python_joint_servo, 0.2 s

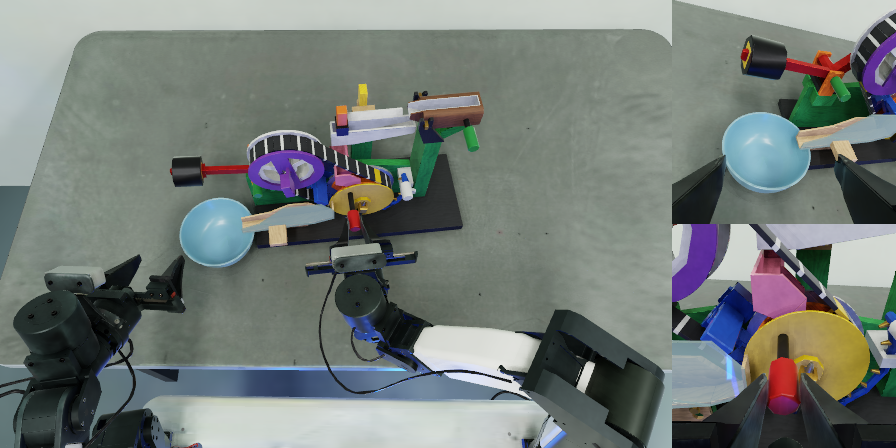R joints 59 101 43 41 50 14, 336 -9 133, 97 13 -22, 13 -99 -1, 19. L joints 7 26 31 -31 21 -8, 239 271 201, 87 -24 -44, -12 -95 29, 69. Camera -2 7 851, 43 2 -90, 2 -100 -1
right.servo_j([1.038, 1.762, 0.747, 0.719, 0.874, 0.240])
right.gripper.move(0.019)
left.servo_j([0.125, 0.449, 0.549, -0.548, 0.374, -0.148])
left.gripper.move(0.069)

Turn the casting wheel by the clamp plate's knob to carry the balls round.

right.servo_j([0.987, 1.694, 0.677, 0.735, 0.844, 0.212])
right.gripper.move(0.000)
left.gripper.move(0.070)
